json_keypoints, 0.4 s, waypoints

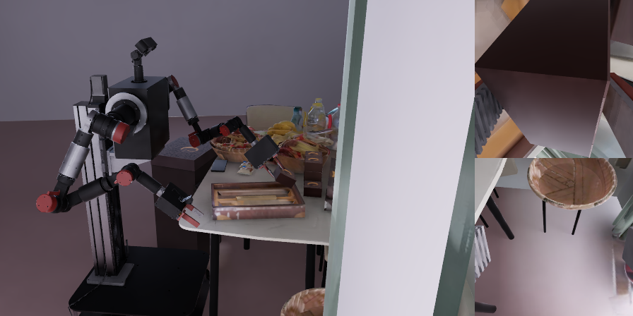R 315 -402 125, 79 0 -62, 2 -100 3, 70. L 597 59 140, 66 -27 -70, 71 -8 70, 53. Camera 607 -1776 870, -10 93 -34, 99 11 0
{"right": {"points": [220.7, -401.4, 198.8, 314.1, -356.6, 123.3, 316.3, -446.5, 126.4]}, "left": {"points": [517.7, 91.1, 224.8, 622.7, 55.8, 165.9, 570.7, 61.4, 115.0]}}

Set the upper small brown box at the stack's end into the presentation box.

{"left": {"points": [505.1, 90.9, 227.0, 608.5, 64.2, 162.4, 558.0, 69.1, 116.1]}}
